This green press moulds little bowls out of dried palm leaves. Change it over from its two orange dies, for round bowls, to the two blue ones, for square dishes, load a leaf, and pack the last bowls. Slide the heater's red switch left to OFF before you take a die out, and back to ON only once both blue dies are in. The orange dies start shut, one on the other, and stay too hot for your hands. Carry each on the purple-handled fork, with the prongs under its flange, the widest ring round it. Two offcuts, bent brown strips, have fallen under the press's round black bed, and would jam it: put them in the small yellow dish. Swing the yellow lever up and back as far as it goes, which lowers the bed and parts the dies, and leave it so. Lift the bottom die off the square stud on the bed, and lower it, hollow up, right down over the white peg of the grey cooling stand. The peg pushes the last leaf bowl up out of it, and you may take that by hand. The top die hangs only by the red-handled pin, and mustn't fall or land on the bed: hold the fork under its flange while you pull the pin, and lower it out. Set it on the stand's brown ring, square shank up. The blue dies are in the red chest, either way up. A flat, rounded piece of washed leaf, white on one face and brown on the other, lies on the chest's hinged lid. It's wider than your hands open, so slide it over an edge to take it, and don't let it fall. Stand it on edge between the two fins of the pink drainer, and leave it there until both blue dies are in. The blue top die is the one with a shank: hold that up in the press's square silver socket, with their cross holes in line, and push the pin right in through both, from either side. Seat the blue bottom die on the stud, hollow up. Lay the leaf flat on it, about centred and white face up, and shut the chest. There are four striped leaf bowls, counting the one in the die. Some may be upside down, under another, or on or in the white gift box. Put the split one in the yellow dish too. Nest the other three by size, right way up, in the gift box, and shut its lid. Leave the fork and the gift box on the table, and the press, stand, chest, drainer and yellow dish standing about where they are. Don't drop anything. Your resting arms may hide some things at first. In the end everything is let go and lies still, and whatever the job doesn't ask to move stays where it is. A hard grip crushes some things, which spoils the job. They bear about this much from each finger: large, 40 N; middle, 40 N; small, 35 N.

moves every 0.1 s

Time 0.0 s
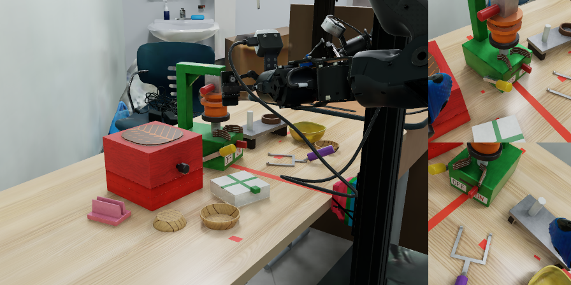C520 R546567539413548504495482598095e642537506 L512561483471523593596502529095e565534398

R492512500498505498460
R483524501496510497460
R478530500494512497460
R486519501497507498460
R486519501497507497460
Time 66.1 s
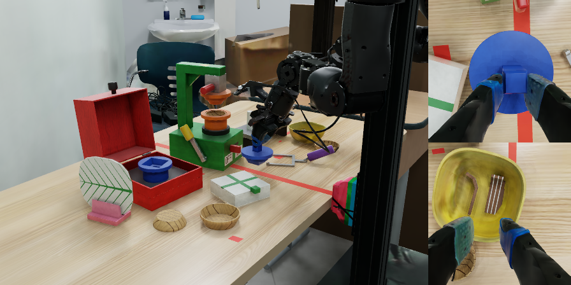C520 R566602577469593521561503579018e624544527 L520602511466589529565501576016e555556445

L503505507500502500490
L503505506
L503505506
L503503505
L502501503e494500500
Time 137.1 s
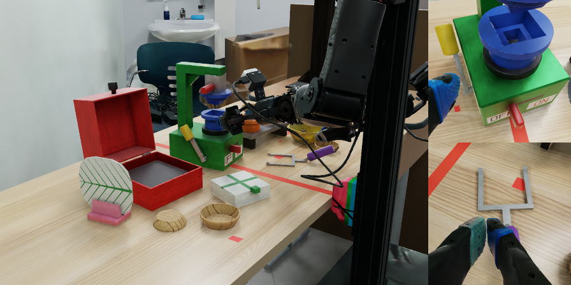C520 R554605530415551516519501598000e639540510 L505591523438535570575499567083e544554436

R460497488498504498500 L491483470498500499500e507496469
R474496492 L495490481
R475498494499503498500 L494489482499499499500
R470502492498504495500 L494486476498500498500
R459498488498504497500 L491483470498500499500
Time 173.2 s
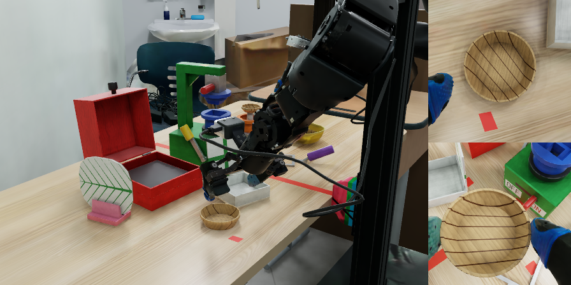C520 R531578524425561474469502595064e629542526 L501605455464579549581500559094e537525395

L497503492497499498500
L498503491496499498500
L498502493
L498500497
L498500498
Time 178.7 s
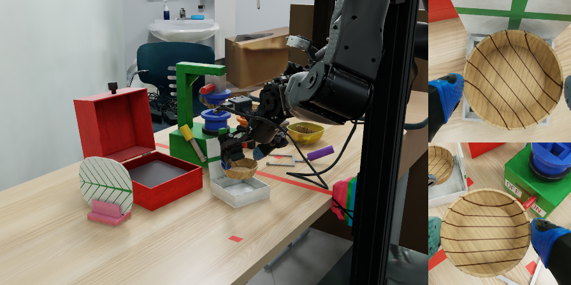C520 R531578524425561474469502595064e629542526 L508604486466582545580501560077e539545413

L499501498
L499501498
hold
L500506499501500499500
L501511499
L502512499
L502508499
L503507499
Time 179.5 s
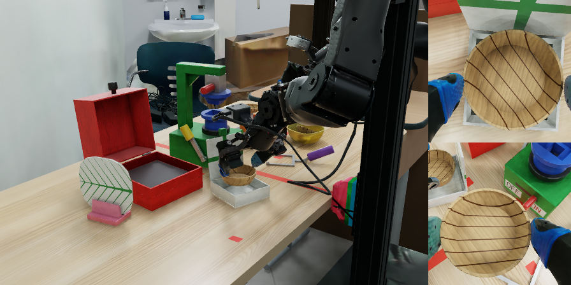C520 R531578524425561474469502595064e629542526 L507608486465582546580501560077e539546414

L503507500501500499500
L503508500
L502506500
L502505500
L502505500501500499500
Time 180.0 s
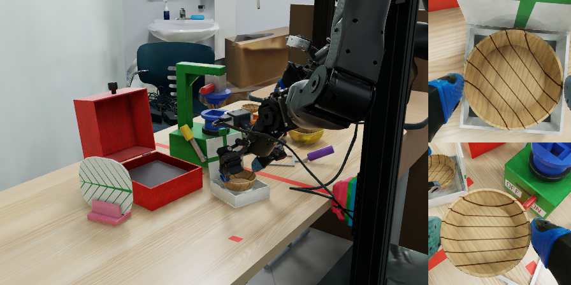C520 R531578524425561474469502595064e629542526 L508611485465582546580500560077e540546414

L502504500
L502503500
L502501501501500499514
L502501501501500499513
L502500501501500499509
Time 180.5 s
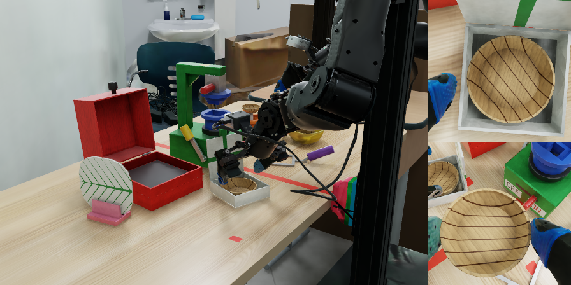C520 R531578524425561474469502595064e629542526 L508612485466582546580499560089e540547415

hold
hold
hold
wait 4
R499507487 L501489496
R498514473500501501500 L502478493
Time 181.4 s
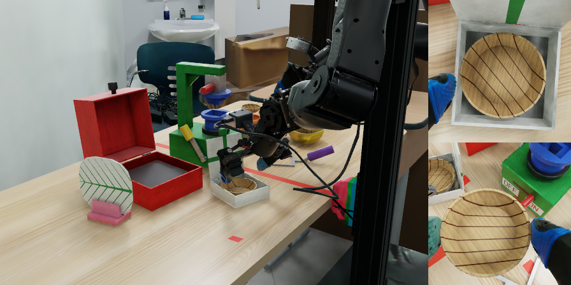C520 R531579524425561476470500595064e629542526 L509611486468582547580497560089e540546414

R497516463497501502500 L501473491499500501500
R496517463497501502500 L501471486502502503500
R494518466498501502500 L501471480505504504500
R495518468498501501500 L500475478505504504500
R491518470498502501500 L499478476507505505500
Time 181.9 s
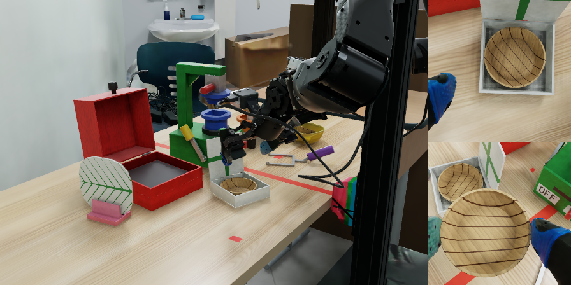C520 R528588507422558477472500596064e627547515 L510596477465577554583498556089e539534401

R487519472499502502500 L498480471509507506500
R487519472 L498485467507507506500
R484519475499501501500 L498485467507507506500
R479518478499502502500 L498485468508507505500
R480517479 L498487469506506505500
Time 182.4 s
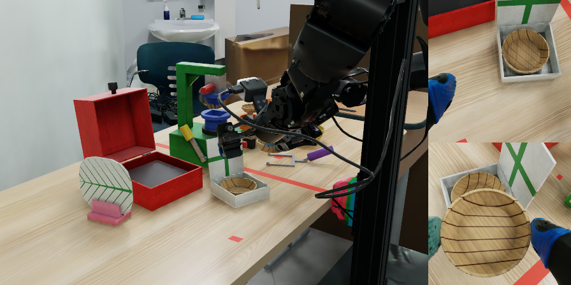C520 R521598495420556479475500597064e619552507 L508586463465561571589498546089e535514392

R488511486 L498494478502504503500
R489508490500501501500 L500496483502503503500e495485500
R487508492 L498493485504503504500e494486501
R488508489 L498495483502503503500
R489506492499501501500 L498496487502503502500
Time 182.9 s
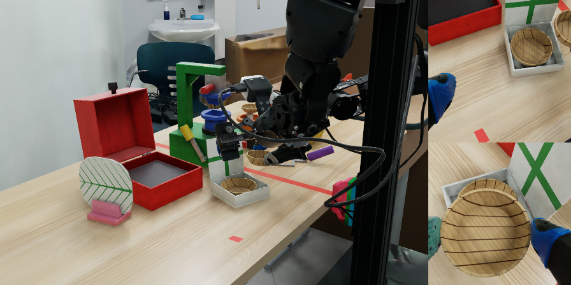C520 R516602490419556480476500597064e613554504 L508583455466554577591499541089e530505392

R491505493 L499497490501503502500
R493504494 L499498491501502502500
R493503495e492501505 L499498492501502502500
R493502494e491501506 L498498492501502501500e481493512
R493502494500500502500 L498497493501502501500e481493513
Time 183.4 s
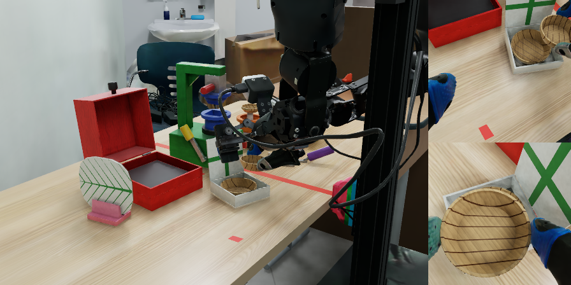C520 R512604488418555481477500597064e609554504 L508581451467551580592499539089e525502395

R495504496 L499498494500503502500
R497502496 L499499497
R497498497 L498500499
R498498498 L498500500
R498498498 L498500500
R498498498
R498498498
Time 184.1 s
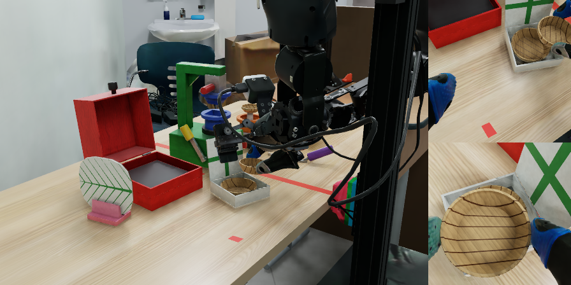C520 R512605488418554481477500597064e608555504 L508581450468550580593500537089e522501397

R498498498
R499499499
hold
hold
R493504498502497497500
R486508496504495494500
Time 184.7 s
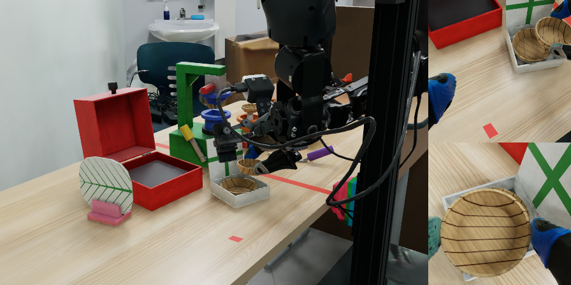C520 R510606487420556480475499597064e606555504 L507581450468550580593500537089e522501397

R489505497503496496500
R491505498502497497500
R492508499503496495500
R490507498503496495500e482499510
R493503499502498498500e487498511
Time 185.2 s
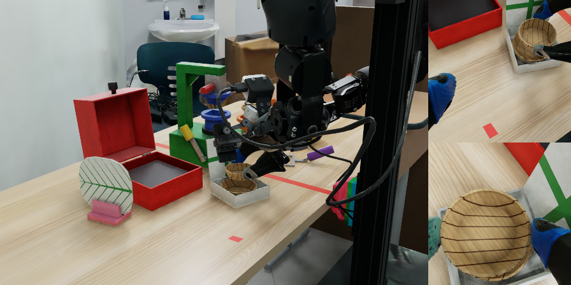C520 R504608485424561478469497595064e598555505 L507581450468550580593501537089e522501397

R499506501
R502509502
R502511502
R501507502
R500505500
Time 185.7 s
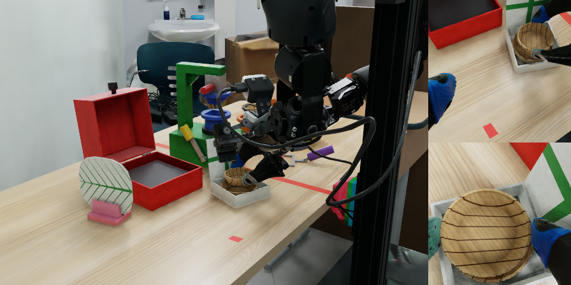C520 R504611486425562478469496595064e595554507 L507581450468550580593501537089e522501397

R500506500
R500505500e495499507
R501503501e496499509
R501502502501499500514
R503503504501500499509
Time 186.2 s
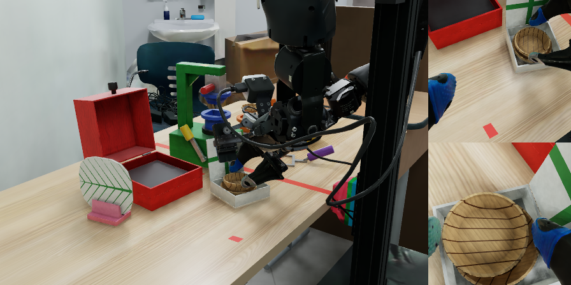C520 R504612484425562477469497595068e594554508 L507581450468550580593501537089e522501397

R502503503
R502502503
R501502502
R501501501
hold
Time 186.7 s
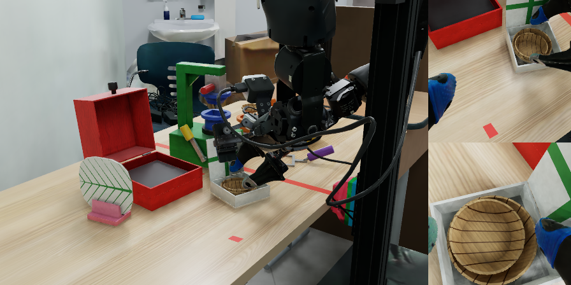C520 R504612485425562478469496595073e595554509 L507581450468550580593501537089e522501397

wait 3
R509485503
R518469507500501500500
R524467508499502501500
R527474508498502500500
R529482510
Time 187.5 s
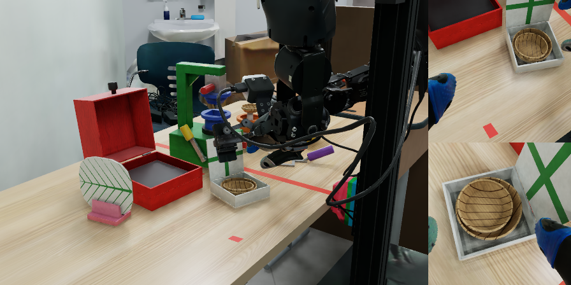C520 R515602490426564479470497595073e608553515 L507581450468550580593501537089e522501397

R528486515499502499500
R528488519499503499500
R528490523500503499500
R517493513
R506493519499501499500
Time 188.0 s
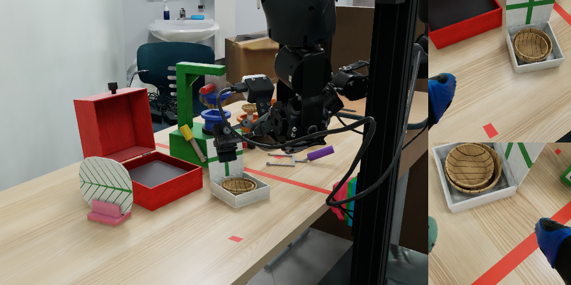C520 R527599498427566482473497596073e620549520 L507581450468550580593501537089e522501397

R501491528499502499500
R501491540501503499500
R499492526
R498494526501501500500
R497494530500501499500
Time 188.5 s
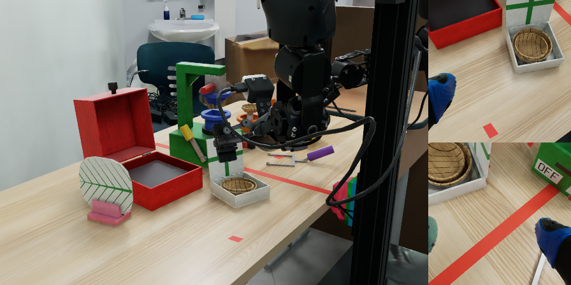C520 R528596512429568482476501597073e621545527 L507581450468550580593501537089e522501397

R496493541501503499500
R497495529
R498496528
R497495531500501499500
R496493542501503498500
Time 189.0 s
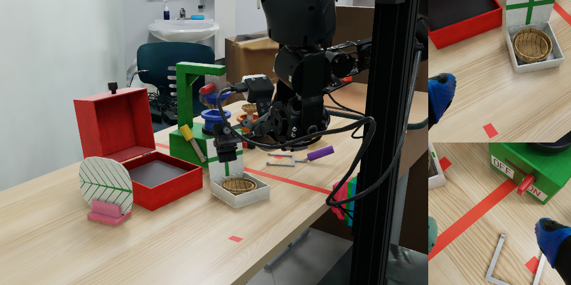C520 R527593528430569484479501598073e620542532 L507581450468550580593501537089e522501397

R496494528
R497495528501502499500
R498495531
R497493541501503499500
R497494530501503499500e494499504
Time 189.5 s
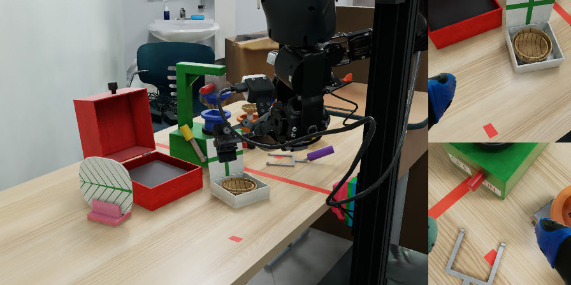C520 R526591543431571486482501598073e617540537 L507581450468550580593501537089e522501397

R497495527
R497495531500502499500
R496493536500503499500
R496493527
R497496522
